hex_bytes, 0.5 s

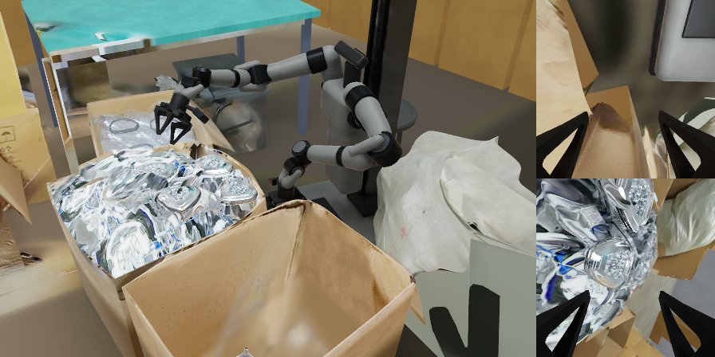R -315 807 1414, -32 67 -67, -28 -74 -61, 89. L 58 1120 1410, 0 100 -3, 93 1 36, 89. Camera 1514, 0 56 83, 100 0 0

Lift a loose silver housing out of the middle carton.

7C76DD9326C479D86154780883157588B7C3836026
